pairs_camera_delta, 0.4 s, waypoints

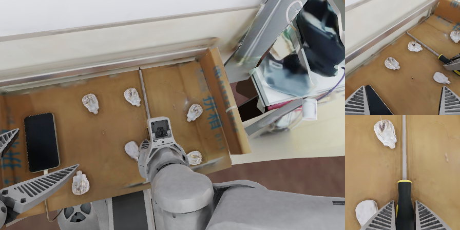R -53 77 563, -21 -12 97, 97 -17 19, 30. L -244 71 375, 18 -33 93, 86 52 2, 119. Camera 588, 15 -22 -96

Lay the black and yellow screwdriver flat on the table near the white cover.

R: position x=+15 y=+20 z=-64 rotation rx=-0.1 ry=+0.1 rz=+0.0 grip=-8 | L: position x=+0 y=+0 z=+0 rotation rx=+0.1 ry=+0.0 rz=+0.0
